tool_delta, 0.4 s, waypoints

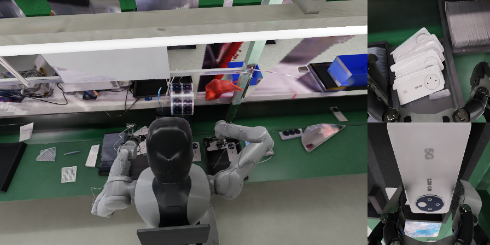R 239 1282 589, 0 100 0, -16 0 99, 71. L -342 1138 613, 5 57 82, 100 0 -6, 120. Camera 1368, -2 85 53, 100 2 0

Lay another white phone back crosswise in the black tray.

R485502505499499512490
